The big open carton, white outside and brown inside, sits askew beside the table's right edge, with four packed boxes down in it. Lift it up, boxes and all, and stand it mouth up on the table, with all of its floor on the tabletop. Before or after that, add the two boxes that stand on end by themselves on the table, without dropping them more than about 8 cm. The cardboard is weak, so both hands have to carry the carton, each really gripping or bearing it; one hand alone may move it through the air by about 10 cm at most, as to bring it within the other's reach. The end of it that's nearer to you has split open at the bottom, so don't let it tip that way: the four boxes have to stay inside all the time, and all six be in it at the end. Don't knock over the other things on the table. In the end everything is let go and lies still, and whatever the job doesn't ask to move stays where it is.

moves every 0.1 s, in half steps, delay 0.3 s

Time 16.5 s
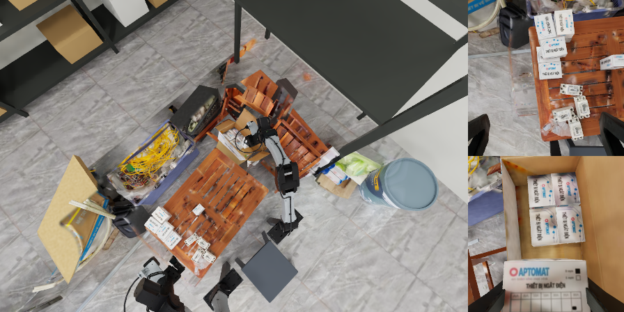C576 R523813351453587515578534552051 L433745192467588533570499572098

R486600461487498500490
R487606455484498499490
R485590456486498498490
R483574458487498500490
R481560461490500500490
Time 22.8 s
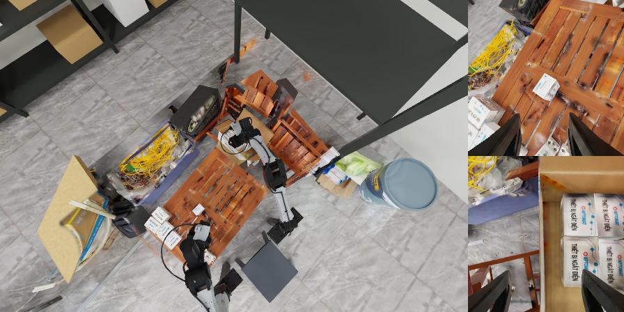C576 R500822352449585510571535560065 L464763233491573568596525486042

R498544504 L554536550506536511500
R496550501 L558534554508536511500
R496542501 L557532550506534511500
R497534502 L557538550506534511500
R496528505 L558536554510536513500
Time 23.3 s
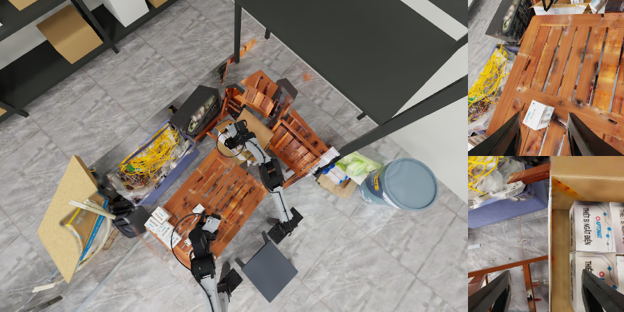C576 R495828352448584514570534562065 L473768244500568574589534469042

R499522508 L558536552508534511500
R502520509 L561540549507534512500
R502516509 L563538555510534513500
R503512510 L563540555510534513500
R504508512 L563542555508534514500
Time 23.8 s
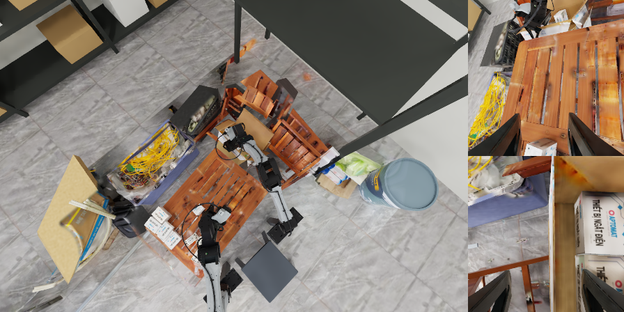C576 R493835350448584513571534562065 L482773256509562578578544455042

R504504512 L563540555511534514500
R505502514 L563532558514532515500
R505502514 L561524559515530514500
R505502514 L556516556515528514500
R505502514 L550502555516524511500
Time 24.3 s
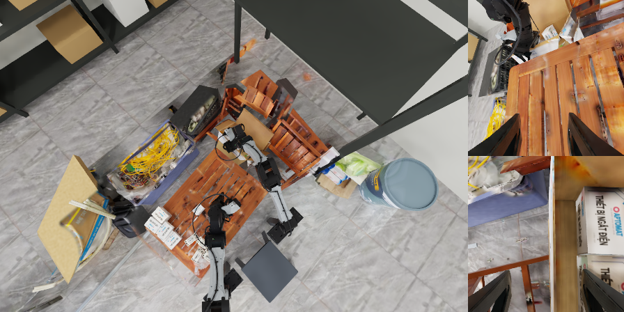C576 R492836350448584513571534562065 L493781268519558579564554446042

R506502511 L538488541515518506500
R504500509 L533484538514516505500
R503498508 L532486536514516505500
R503498508 L532488536514516505500
R502498506 L531490532511514504500
